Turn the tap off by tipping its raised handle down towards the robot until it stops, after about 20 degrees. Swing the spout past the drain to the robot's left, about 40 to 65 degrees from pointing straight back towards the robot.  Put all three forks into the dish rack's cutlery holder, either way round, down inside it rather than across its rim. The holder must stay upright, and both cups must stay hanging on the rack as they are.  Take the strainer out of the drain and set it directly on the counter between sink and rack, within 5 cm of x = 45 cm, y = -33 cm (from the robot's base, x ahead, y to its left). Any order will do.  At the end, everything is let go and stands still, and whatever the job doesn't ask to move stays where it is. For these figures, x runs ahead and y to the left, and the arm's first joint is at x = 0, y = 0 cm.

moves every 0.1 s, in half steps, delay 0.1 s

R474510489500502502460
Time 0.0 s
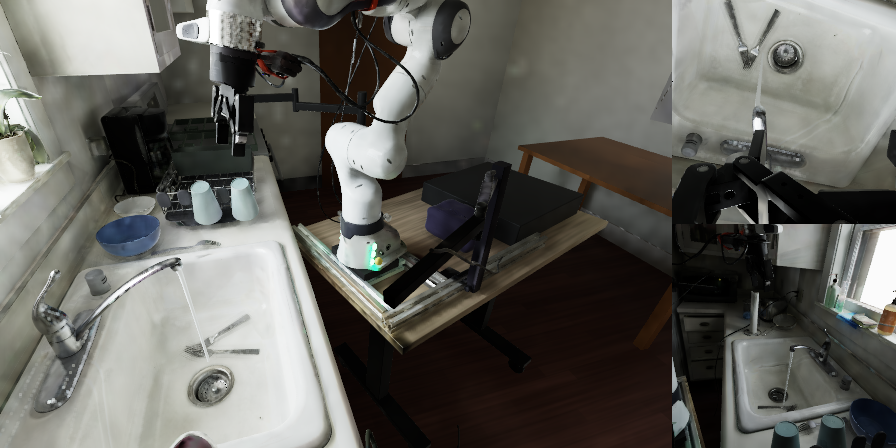C531 R451559404484598486555497417088e553506488

R447520480500502502460
R445520480500502502460
R429526476500504502460
R417526472500504504460
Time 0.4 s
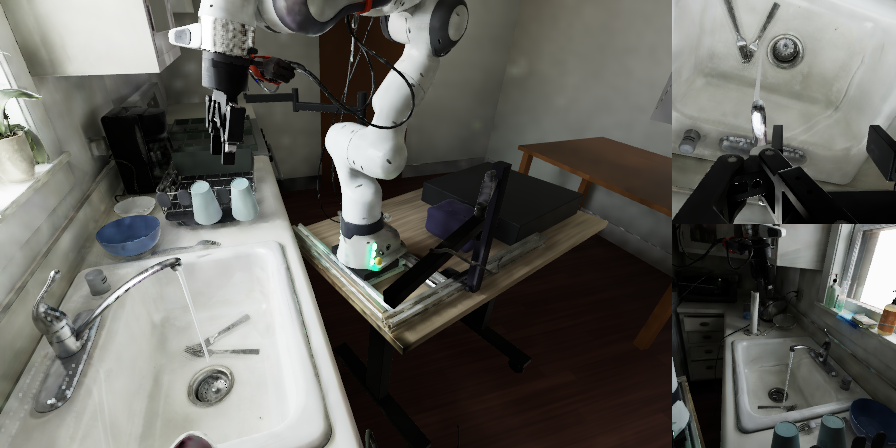C531 R446562401483598486554497416054e550503486

R405524469500504504460
R419516476502504504460
R415516472502502504467
R409514471500502504477
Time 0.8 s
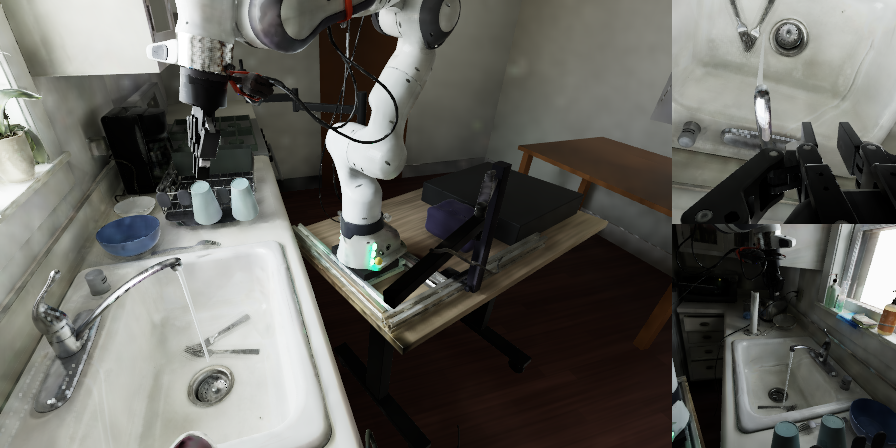C531 R436567397482597485553497415013e543499480

R401518467500504504487
R417512474
R413516473502502504500
R407516469502502506500
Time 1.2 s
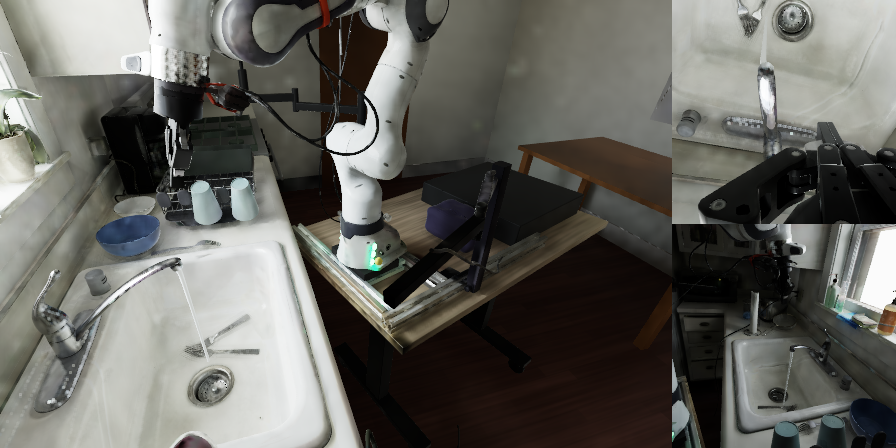C531 R426571393480597485551497414000e534496474

R399518465500502506500
R415514472
R413518471500504504500
R407518469502504504500
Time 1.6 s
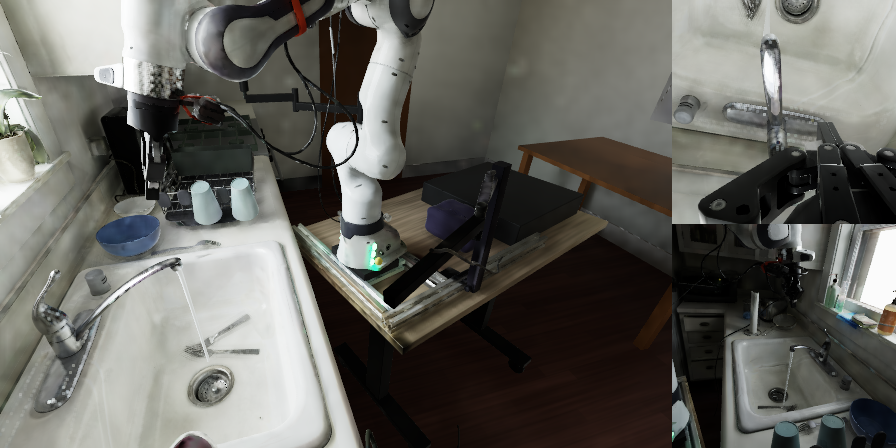C531 R415575389479596485550497413000e525495468

R399520465502504506500
R415514470500504504500
R411518469500504504500
R407518469500506506500
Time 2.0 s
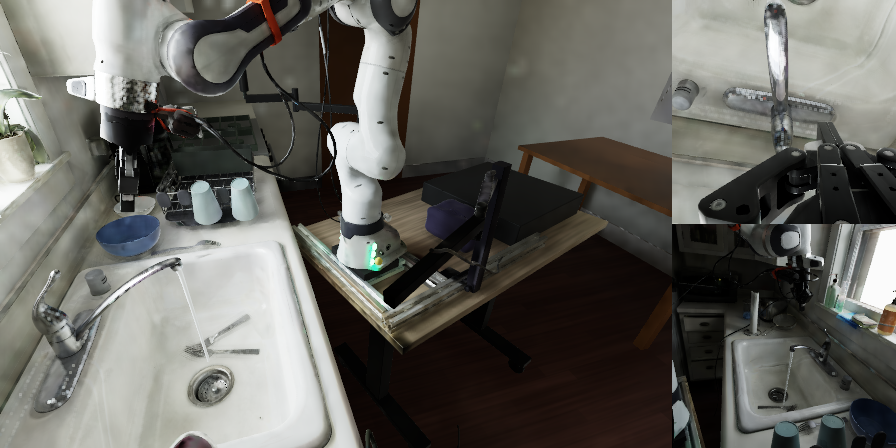C531 R405579385477596485549498413000e516495462

R399520465500506506500
R415516470500506506500
R411518469500506504500
R405518467500506506500
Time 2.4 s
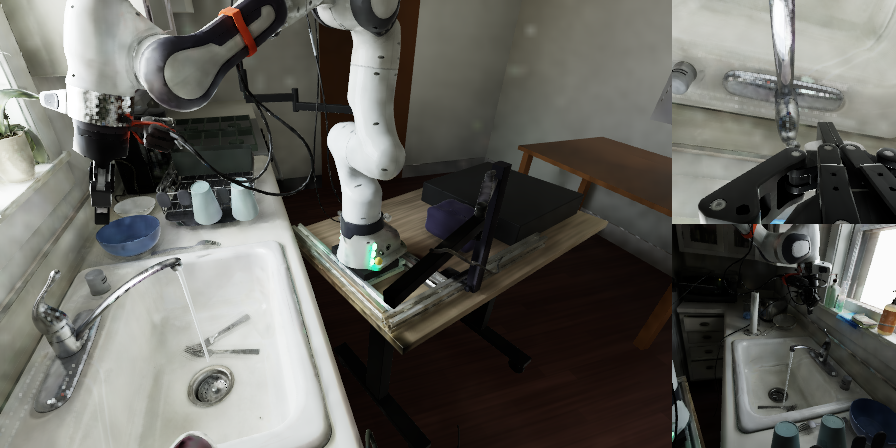C531 R395583381476596485548498412000e507496457

R397520463500506506500
R413516471500506506500
R409518469500506504500
R405518467500506506500
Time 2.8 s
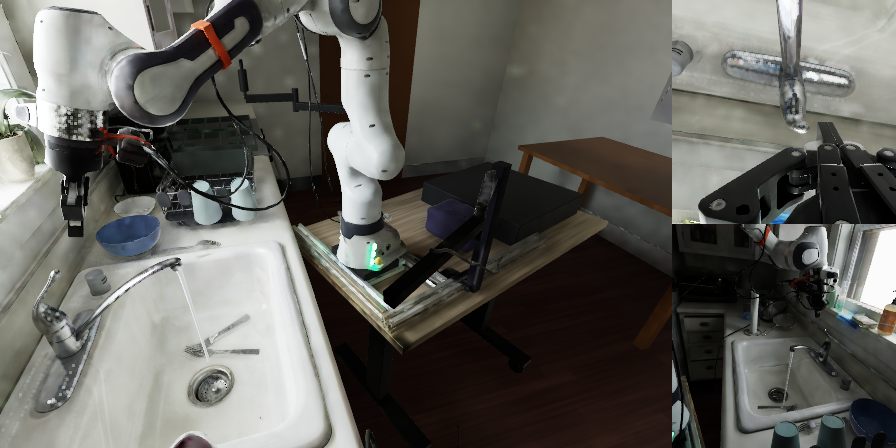C531 R384587377474595485547499412000e497498451

R397520463500508506500
R411516469500506506500
R409522469498506506500
R407526467498506506500
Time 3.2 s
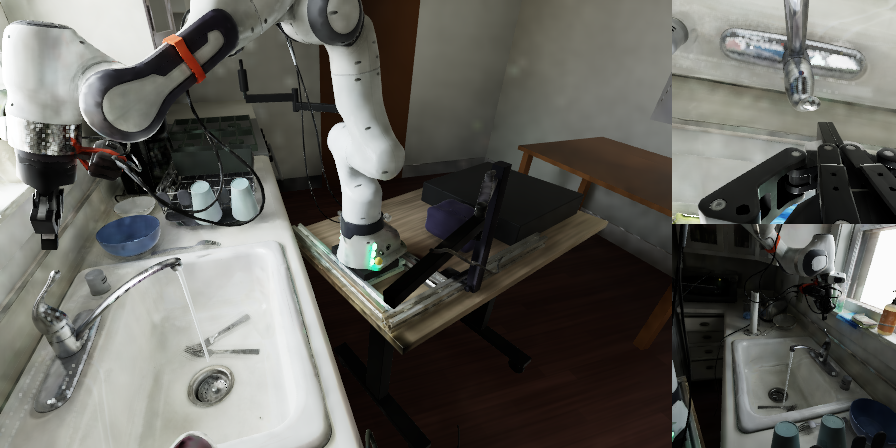C531 R374591372473595485546499411000e488503446

R403530467498508506500
R417546472500506506500
R435558478500506506500
R462564489500504506500
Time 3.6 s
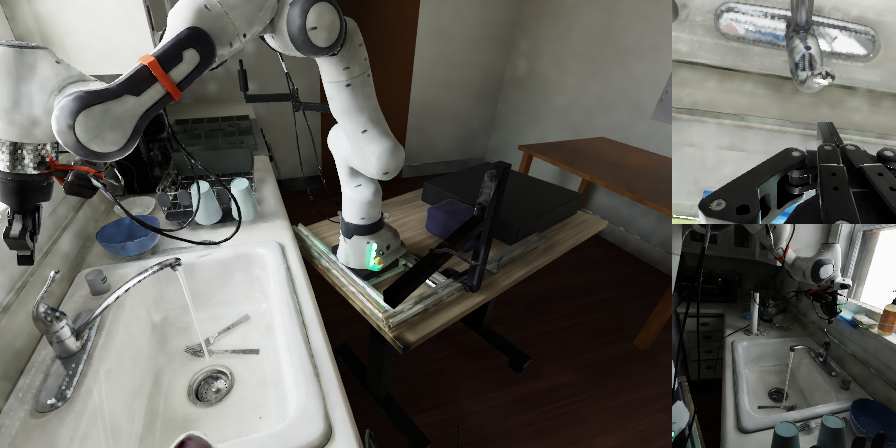C531 R365598369471595485544499410000e481507442

R484562498
R502540508
R518522515
R531506521
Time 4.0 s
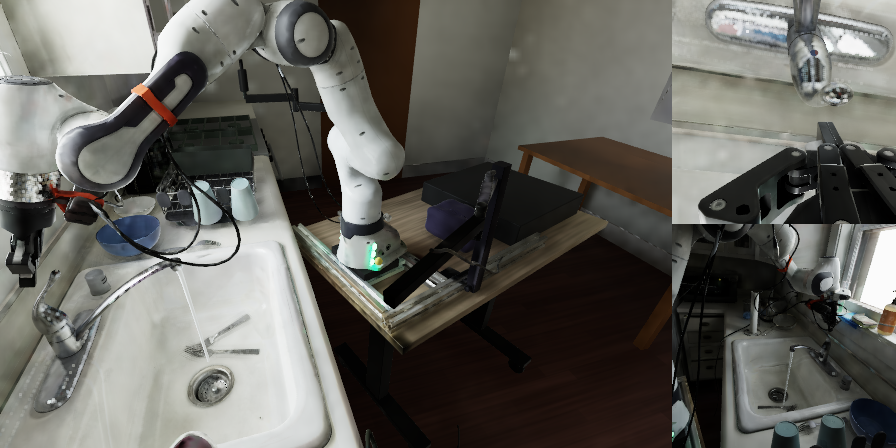C531 R364608368471594485544499410000e477510440

R539498525
R545494529
R551494531
R543494527
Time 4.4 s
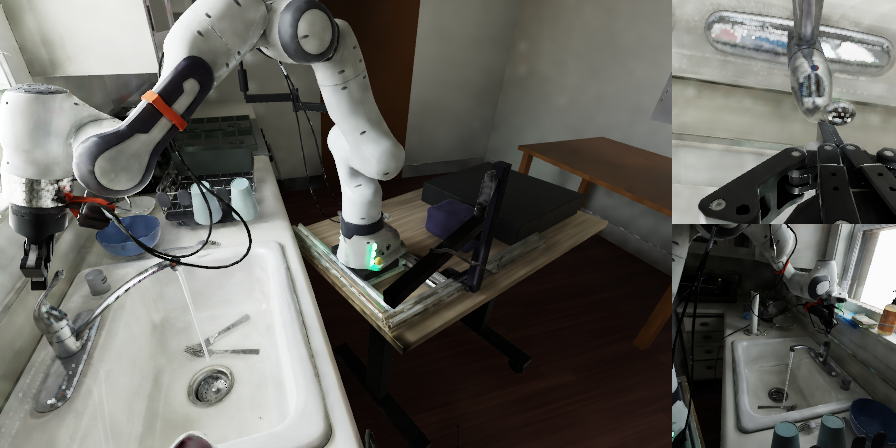C531 R367609370470594485544499410000e479509441

R543498527
R539498525
R537500525
R531498521
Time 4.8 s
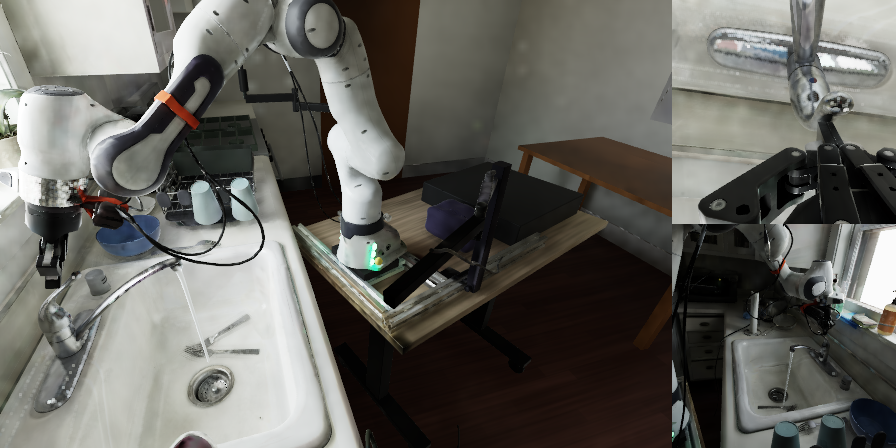C531 R371611372470594485544499410000e482507443

R529498519
R527498519
R527498519
R529502521
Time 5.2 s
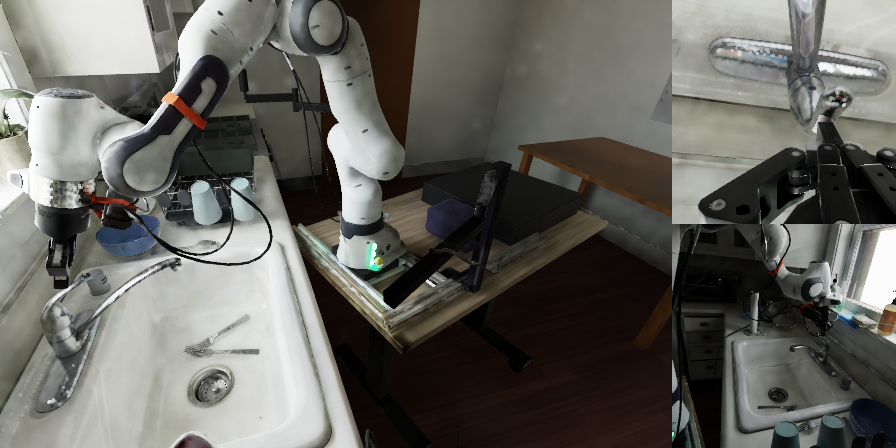C531 R373611373469594484544499410000e483506443

R529504521
R529504519
R527506519
R527506519
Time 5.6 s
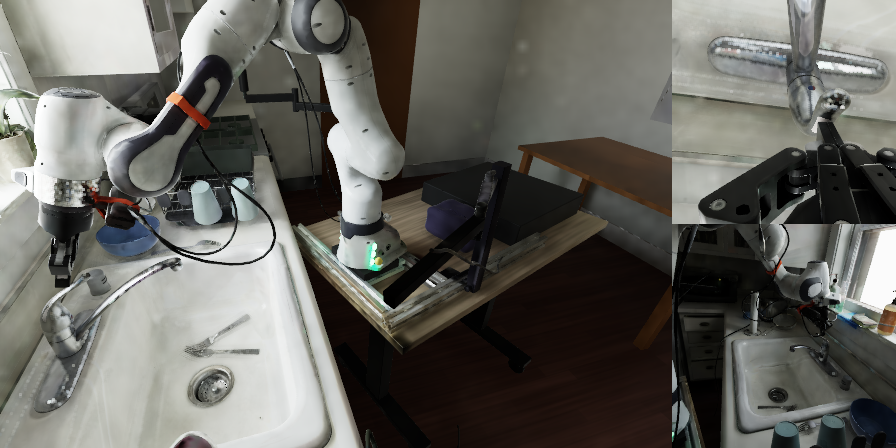C531 R374611373468593484544499410000e484505444

R525506519
R525506519
R525508519
R521510517
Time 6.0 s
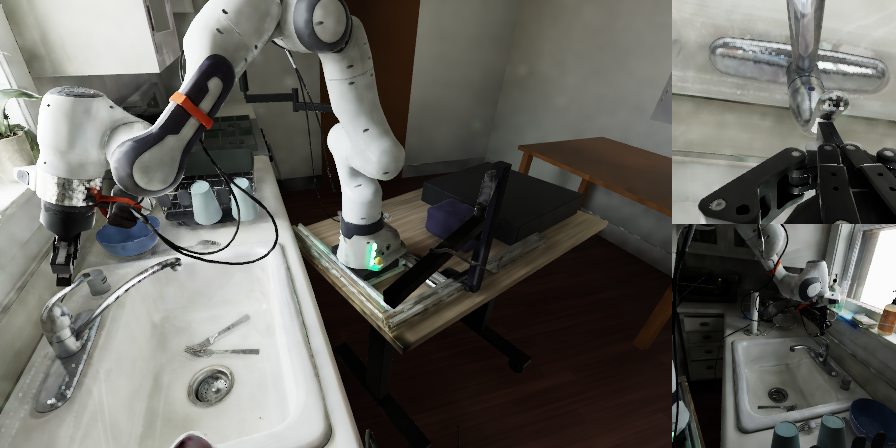C531 R375610373467593484543499410000e485505444

R518512515504502496500
R516514514504502496500
R514516512504500494500
R514516510504500494500
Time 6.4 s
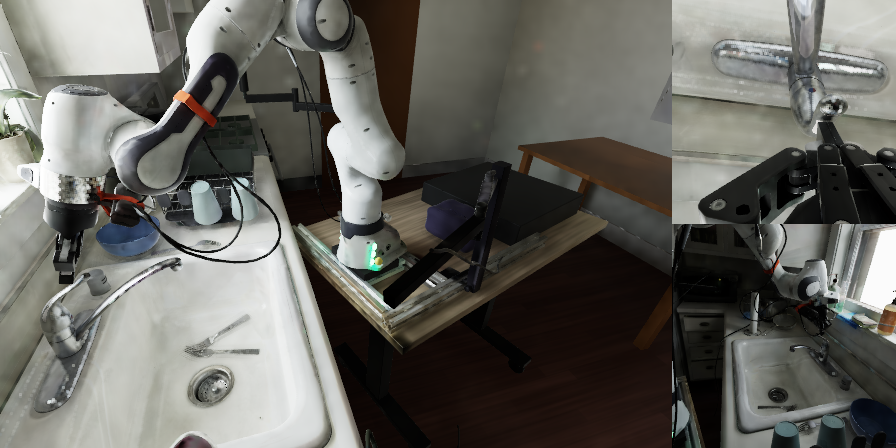C531 R375609374467593484543500410000e486504445

R512516510504500494500
R505490524506504490500
R495466536508508484500
R510470560509514478500
R522480571507518476500
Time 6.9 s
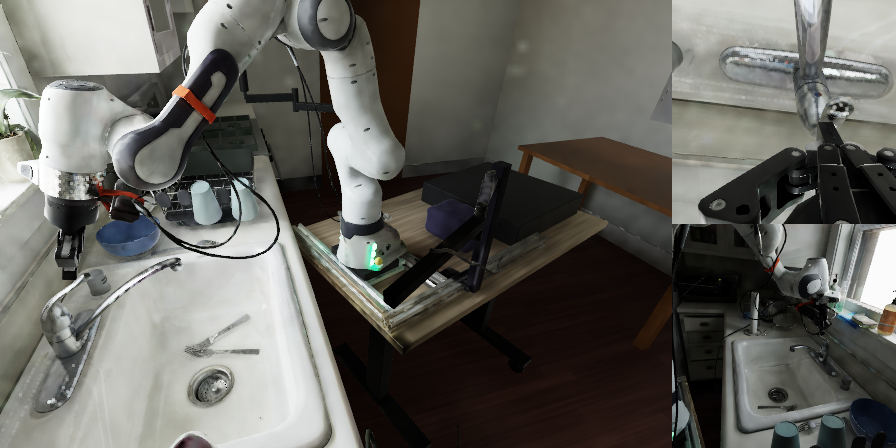C531 R377608380472595489540501408000e487503446

R518482556503516482500
R525494549500514484500
R535506547500514484500
R544514551500514484500
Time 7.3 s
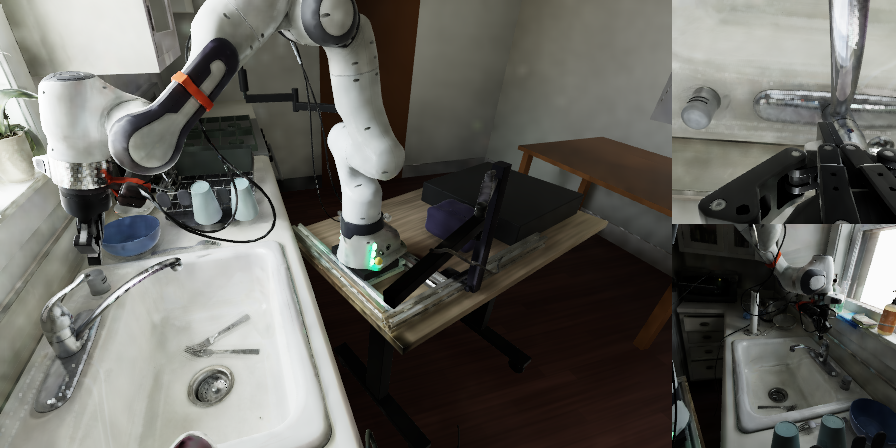C531 R382610390482598496533502406000e489502448

R531506535498512490500
R531508533496512490500
R535512535498512490500
R537514537498512488500
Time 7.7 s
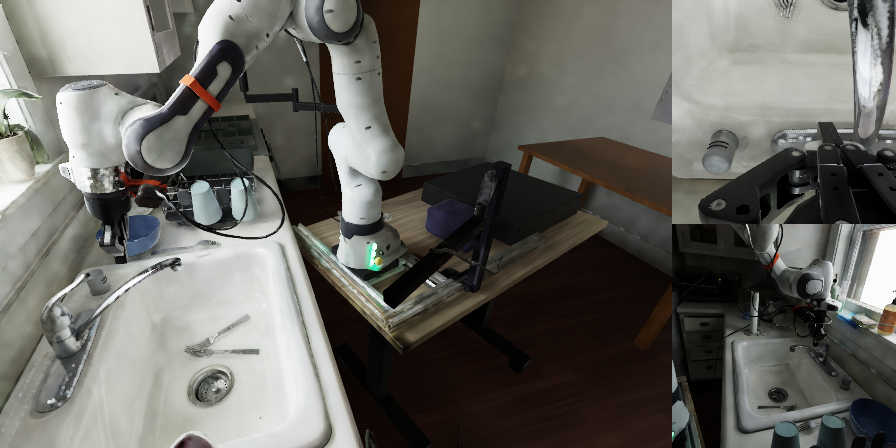C531 R390616398489599499528502404000e491500450

R539528521496510492500
R538538505494506498500
R541528469494504502500
R542512439492502504500
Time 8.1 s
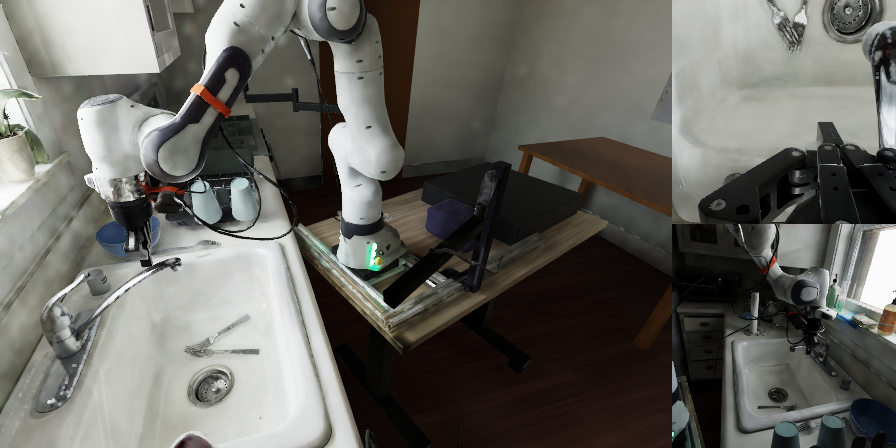C531 R398624403494600501524503403000e493500451

R539492411492502506500
R535478399492502506500
R518478421492500506500
R510480422494500506500
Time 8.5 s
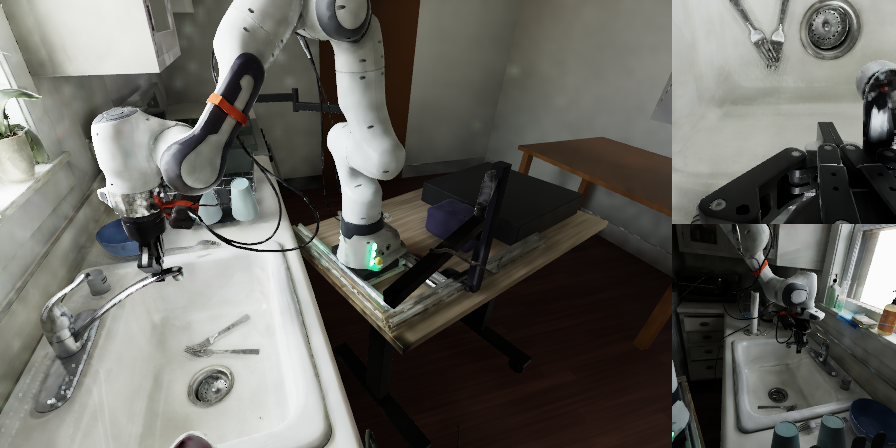C531 R407626392494600500524502403000e495499450

R506480418494500506500
R496480430494502506500
R492480416494500506500
R485480404496500506500
